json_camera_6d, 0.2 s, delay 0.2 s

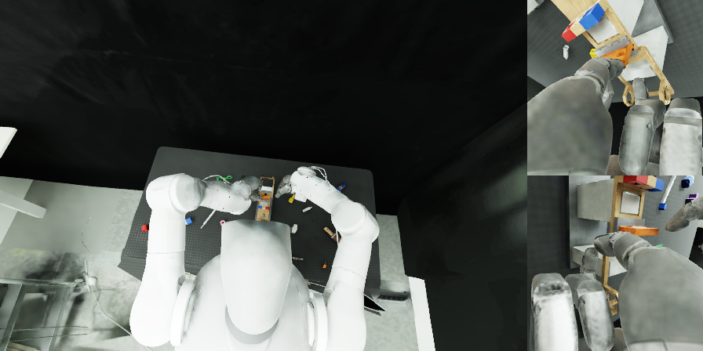R 64 95 1214, -54 70 47, -34 33 -88, 4, tips -36 -91 189, -34 -98 189, -21 -77 97, -3 -80 91, 17 -87 79. L -19 81 1182, 23 46 86, -3 -88 48, 21, tips -42 85 193, -41 112 193, -20 80 100, 0 82 92, 19 85 84. Camera 1242, 2 -43 -90
{"right": {"position": [0.064, 0.095, 1.214], "rotation": [0.769, 0.636, -0.063, -0.341, 0.325, -0.882], "gripper": 0.004, "thumb": [-0.036, -0.091, 0.189], "index": [-0.034, -0.098, 0.189], "middle": [-0.021, -0.077, 0.097], "ring": [-0.003, -0.080, 0.091], "little": [0.017, -0.087, 0.079]}, "left": {"position": [-0.019, 0.081, 1.182], "rotation": [-0.973, 0.138, 0.186, -0.034, -0.878, 0.478], "gripper": 0.021, "thumb": [-0.042, 0.085, 0.193], "index": [-0.041, 0.112, 0.193], "middle": [-0.020, 0.080, 0.100], "ring": [0.000, 0.082, 0.092], "little": [0.019, 0.085, 0.084]}}

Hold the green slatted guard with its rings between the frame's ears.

{"right": {"position": [0.074, 0.089, 1.202], "rotation": [0.769, 0.636, -0.066, -0.346, 0.327, -0.879], "gripper": 0.005, "thumb": [-0.036, -0.091, 0.189], "index": [-0.034, -0.098, 0.189], "middle": [-0.021, -0.077, 0.097], "ring": [-0.003, -0.080, 0.091], "little": [0.017, -0.087, 0.079]}, "left": {"position": [-0.098, 0.037, 1.217], "rotation": [-0.990, 0.133, 0.051, -0.096, -0.887, 0.452], "gripper": 0.029, "thumb": [-0.043, 0.083, 0.194], "index": [-0.042, 0.115, 0.194], "middle": [-0.020, 0.080, 0.100], "ring": [0.000, 0.082, 0.092], "little": [0.019, 0.085, 0.084]}}
